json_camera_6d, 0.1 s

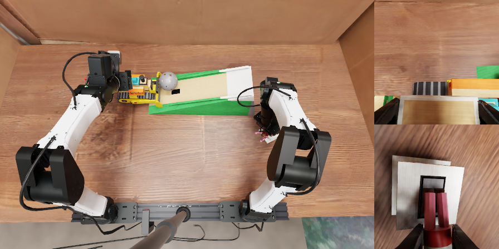R 321 28 819, 31 51 80, 51 62 -60, 22. L -253 -185 798, 1 -43 90, 100 1 -1, 63. Camera 850, 0 -33 -95
{"right": {"position": [0.321, 0.028, 0.819], "rotation": [0.804, -0.591, 0.064, 0.506, 0.624, -0.596], "gripper": 0.022}, "left": {"position": [-0.253, -0.185, 0.798], "rotation": [0.010, -0.903, -0.430, 1.000, 0.014, -0.006], "gripper": 0.063}}

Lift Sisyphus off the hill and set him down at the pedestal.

{"right": {"position": [0.321, 0.028, 0.819], "rotation": [0.805, -0.590, 0.063, 0.504, 0.625, -0.596], "gripper": 0.000}, "left": {"position": [-0.253, -0.185, 0.798], "rotation": [0.009, -0.902, -0.431, 1.000, 0.014, -0.007], "gripper": 0.022}}
